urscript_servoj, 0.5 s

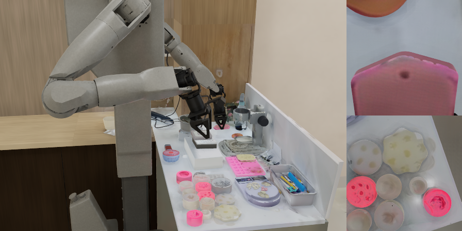R joints 49 -28 -20 141 -85 -54 -59, 255 -381 346, 39 -14 -91, -34 -94 0, 89. L joints 45 51 -90 -77 92 37 -20, 513 324 77, 16 -4 -99, -24 -97 0, 54. Torso joints -54. Base. Camera -92 -1742 918, 15 93 -34, 99 -16 0
servoj([0.8582, -0.4852, -0.3481, 2.4650, -1.4783, -0.9499, -1.0342]) # right
rq_move(3) # right
servoj([0.7788, 0.8939, -1.5751, -1.3411, 1.6054, 0.6413, -0.3476]) # left
rq_move(102) # left
set_torso([-0.054])
set_base([0.000, 0.000, 0.0000])

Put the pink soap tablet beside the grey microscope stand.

servoj([0.7540, 0.8284, -1.5937, -1.2210, 1.5654, 0.6105, -0.2787]) # left
rq_move(119) # left
